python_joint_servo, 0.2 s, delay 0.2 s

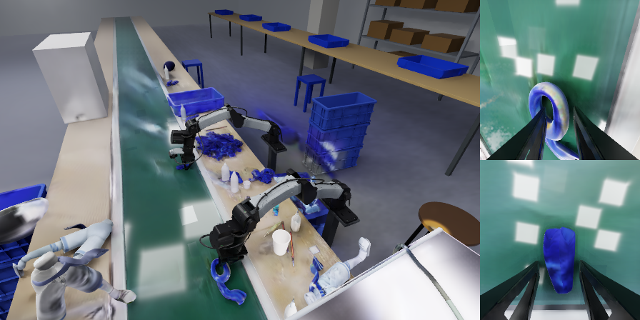R joints 2 157 145 -62 0 0, 579 -293 9, 27 0 -96, 2 -100 0, 57. L joints 10 155 145 -63 8 99, 574 391 28, 30 -9 -95, -95 -1 -30, 39. Camera 727 929 878, -30 -76 -57, -93 37 -1
right.servo_j([0.032, 2.737, 2.527, -1.088, 0.003, 0.005])
right.gripper.move(0.057)
left.servo_j([0.182, 2.712, 2.534, -1.106, 0.142, 1.734])
left.gripper.move(0.039)

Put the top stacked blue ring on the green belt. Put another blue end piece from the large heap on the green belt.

right.servo_j([0.029, 2.648, 2.551, -1.186, 0.003, -0.002])
right.gripper.move(0.058)
left.servo_j([0.116, 2.336, 2.112, -1.019, 0.102, 1.489])
left.gripper.move(0.040)
